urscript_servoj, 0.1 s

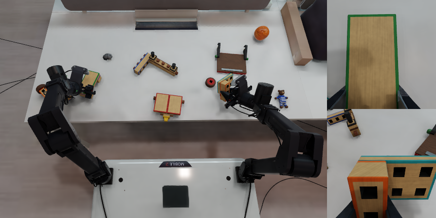R joints -8 85 37 5 -41 -21, 368 -243 81, 63 58 -52, 59 -79 -16, 31. L joints 24 102 69 -32 18 38, 399 425 56, 47 -12 -88, -29 -96 -3, 63. Camera -42 57 907, 36 -1 -93, -1 -100 1
servoj([-0.1394, 1.4805, 0.6522, 0.0948, -0.7208, -0.3741]) # right
rq_move(165) # right
servoj([0.4159, 1.7845, 1.2099, -0.5525, 0.3211, 0.6547]) # left
rq_move(73) # left

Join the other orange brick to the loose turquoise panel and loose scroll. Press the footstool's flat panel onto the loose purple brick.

servoj([-0.1600, 1.5201, 0.5587, 0.4309, -0.8910, -0.2950]) # right
rq_move(255) # right
servoj([0.4267, 1.8153, 1.1969, -0.5059, 0.3888, 0.7094]) # left
rq_move(190) # left
